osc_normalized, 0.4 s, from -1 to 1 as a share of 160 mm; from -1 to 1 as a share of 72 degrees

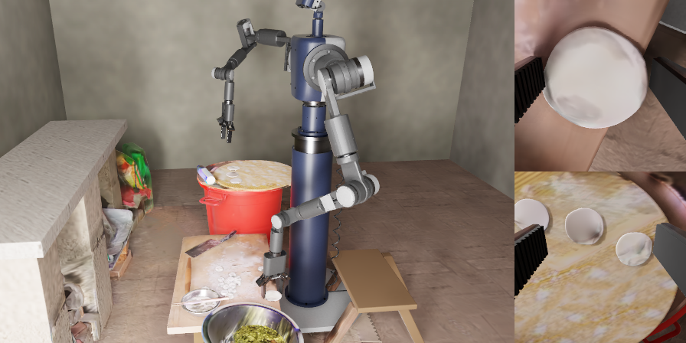R 357 -415 433, 9 3 -100, 33 -95 0, 72. L 215 324 3, 5 -6 -100, -95 -32 -2, 70. Camera 439 1839 1084, -10 -93 -34, -99 11 0

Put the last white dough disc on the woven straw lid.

[0.000, 0.000, 0.000, 0.000, 0.000, 0.000, -0.99, 0.017, -0.006, 0.005, 0.000, -0.002, 0.000, -0.98]
